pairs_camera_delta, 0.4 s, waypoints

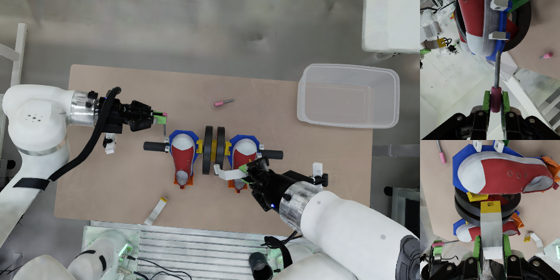R 94 87 551, -41 -18 89, 21 93 29, 26. L -141 -64 616, 92 6 39, -28 -60 75, 12. Camera 819, 0 -5 -100

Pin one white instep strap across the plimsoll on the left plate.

R: position x=-158 y=+17 z=+17 rotation rx=+16.6 ry=+1.7 rz=+14.0 grip=-26 | L: position x=+0 y=+0 z=+0 rotation rx=+0.0 ry=+0.0 rz=+0.0 grip=-12
